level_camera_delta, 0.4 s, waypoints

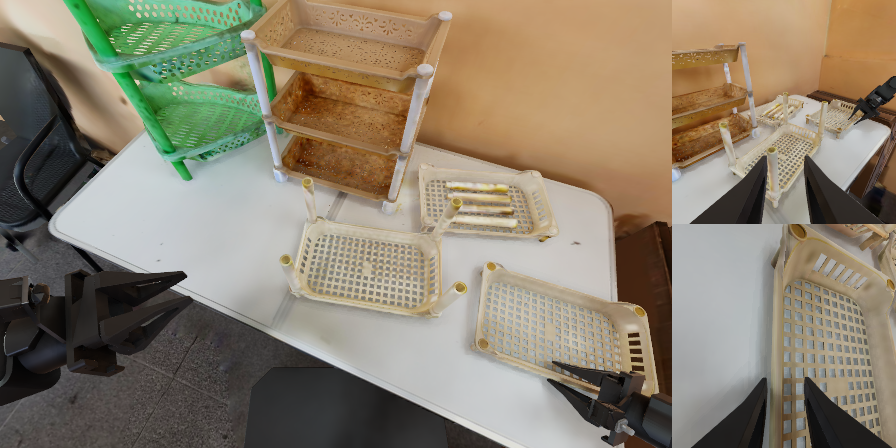R 375 567 33, -50 67 55, 28 -48 83, 28. L -179 325 103, 90 4 43, 43 0 -90, 28. Base. Camera 586, 0 87 50, 100 0 0

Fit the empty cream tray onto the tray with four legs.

R498501500500500500498 L500500500500500500501 B500500500
